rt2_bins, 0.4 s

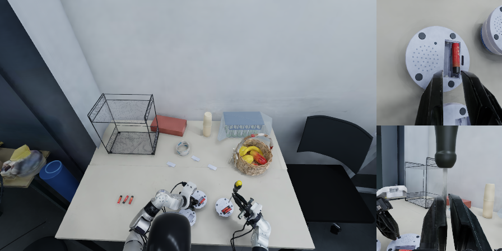R 282 -230 190, 65 65 39, 70 -72 2, 4. L 301 -64 73, 35 -55 -76, -62 -74 26, 17. Camera -83 -61 1000, 69 4 -72, 3 -100 -3

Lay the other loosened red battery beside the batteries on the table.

0 128 128 128 128 128 128 255 128 125 126 129 127 127 203
